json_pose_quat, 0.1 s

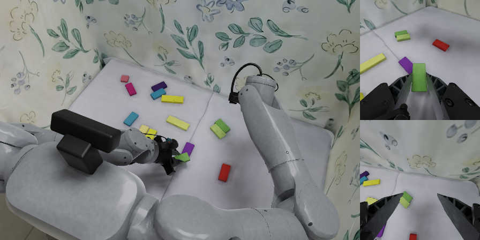R 553 -203 190, 53 7 -84, 15 -99 1, 78. L 330 -41 53, 46 -44 -77, -70 -71 -2, 29. Camera -103 -235 1032, 50 22 -84, 40 -92 0
{"right": {"position": [0.553, -0.203, 0.190], "rotation": [0.016, -0.957, -0.072, -0.280], "gripper": 0.078}, "left": {"position": [0.330, -0.041, 0.053], "rotation": [0.122, 0.869, -0.361, 0.317], "gripper": 0.029}}

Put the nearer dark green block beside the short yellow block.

{"left": {"position": [0.347, -0.018, 0.052], "rotation": [0.090, 0.908, -0.245, 0.327], "gripper": 0.018}}
